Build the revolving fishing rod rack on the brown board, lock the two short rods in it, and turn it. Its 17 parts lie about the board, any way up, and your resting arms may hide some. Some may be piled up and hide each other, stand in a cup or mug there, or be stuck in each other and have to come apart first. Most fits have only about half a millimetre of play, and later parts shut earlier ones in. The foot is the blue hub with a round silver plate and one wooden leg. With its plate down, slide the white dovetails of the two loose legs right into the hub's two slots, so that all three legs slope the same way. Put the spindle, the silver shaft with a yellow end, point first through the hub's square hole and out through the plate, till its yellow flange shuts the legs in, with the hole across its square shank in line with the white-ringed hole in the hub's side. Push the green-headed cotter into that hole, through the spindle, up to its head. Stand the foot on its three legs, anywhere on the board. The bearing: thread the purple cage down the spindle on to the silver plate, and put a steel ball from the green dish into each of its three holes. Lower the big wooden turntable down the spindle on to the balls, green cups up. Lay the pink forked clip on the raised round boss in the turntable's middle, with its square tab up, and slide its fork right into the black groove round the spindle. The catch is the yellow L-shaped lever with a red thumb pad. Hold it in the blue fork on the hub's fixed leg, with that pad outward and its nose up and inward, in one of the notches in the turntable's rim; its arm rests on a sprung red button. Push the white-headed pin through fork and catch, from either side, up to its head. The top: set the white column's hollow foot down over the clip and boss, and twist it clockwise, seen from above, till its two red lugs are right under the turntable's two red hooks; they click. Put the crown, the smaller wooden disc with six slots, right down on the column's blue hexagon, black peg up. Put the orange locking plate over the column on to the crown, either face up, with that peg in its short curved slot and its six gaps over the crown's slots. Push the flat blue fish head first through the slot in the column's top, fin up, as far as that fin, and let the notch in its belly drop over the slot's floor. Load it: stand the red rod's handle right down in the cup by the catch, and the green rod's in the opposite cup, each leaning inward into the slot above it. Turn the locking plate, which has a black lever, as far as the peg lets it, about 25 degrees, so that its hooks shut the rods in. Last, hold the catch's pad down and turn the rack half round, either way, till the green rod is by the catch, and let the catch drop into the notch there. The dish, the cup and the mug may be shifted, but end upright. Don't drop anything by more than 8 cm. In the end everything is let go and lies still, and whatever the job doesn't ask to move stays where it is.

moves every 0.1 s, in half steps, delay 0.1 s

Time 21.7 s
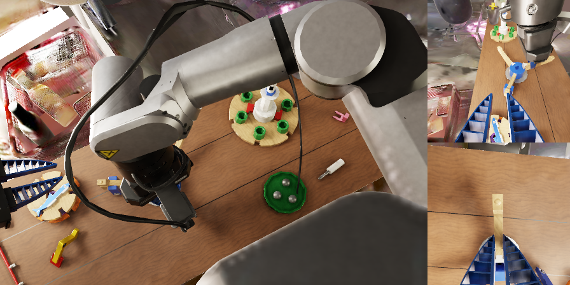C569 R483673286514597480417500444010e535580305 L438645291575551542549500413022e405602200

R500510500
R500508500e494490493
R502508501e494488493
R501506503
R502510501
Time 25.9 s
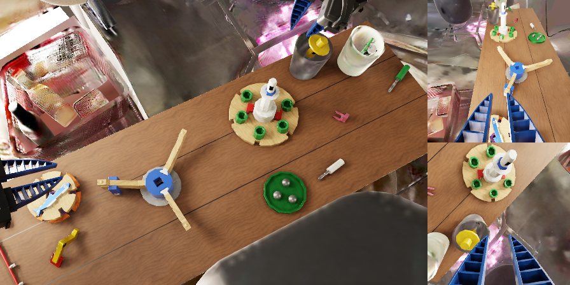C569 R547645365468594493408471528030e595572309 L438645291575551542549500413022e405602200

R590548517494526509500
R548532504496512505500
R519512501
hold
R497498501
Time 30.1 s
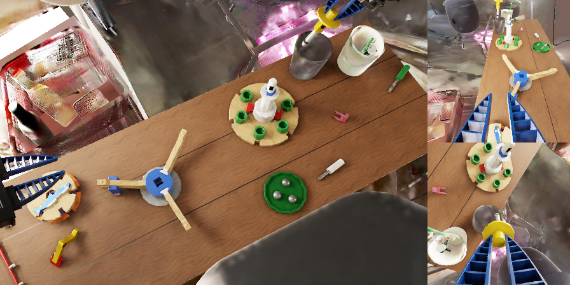C569 R557637368462592495416468543019e600571307 L439643294575539553557502418025e406604195

L516500493516450446500
L516500493510452448500
L517500496506454448500
L516498498501458449500
L514500497497460449500
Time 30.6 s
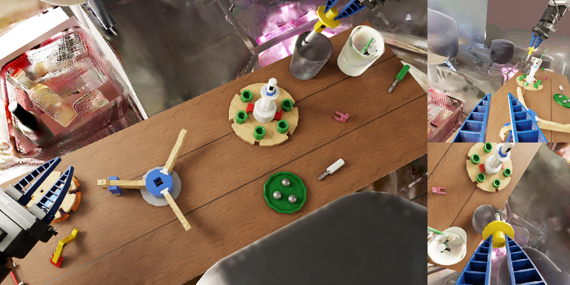C569 R557637368462592495416468543019e600571307 L443641294553500585583477449027e413618173

L512500498494462452500
L513498499491464453500
L513498499485464451500
L513500499484466450500
L512504503479468450500
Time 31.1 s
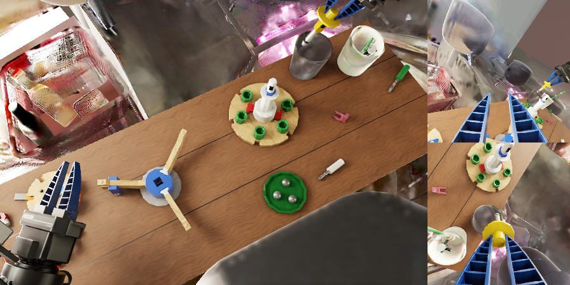C569 R557637368462592495416468543019e600571307 L445642295518493598577439482027e431636161

L509508504474468448500
L508516512469470449500
L504524521465472447500
L503520529462476450500e507552589
L504514534461480452500e477540616
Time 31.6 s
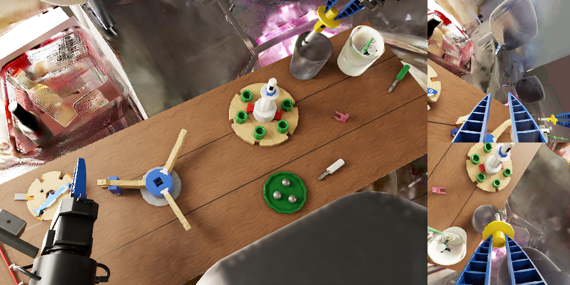C569 R557637368462592495416468543019e600571307 L445650297492523597539411524027e447651167

L507502531461486458500
L509492525461490458500
L513486512458494461500
L518488499454496460500
L525494482451500461500
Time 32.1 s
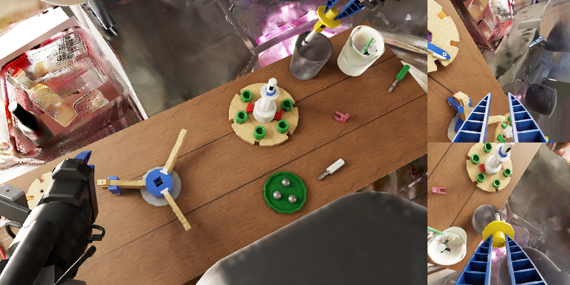C569 R557637368462592495416468543019e600571307 L449654301500563578499422563027e437653199

L531502472449502462500e447440587
L529514477449508462500e446434564
L518524482447512466500
L516534492446514467500
L516536498448516468500e472438553
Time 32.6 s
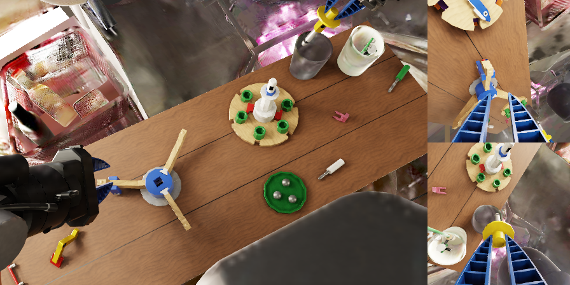C569 R557637368462592495416468543019e600571307 L457659294531587539483464592027e427641220

L515544500451518471500e484444554
L514548502454520475500
L510530502474512485500
L504508502493502497500
hold
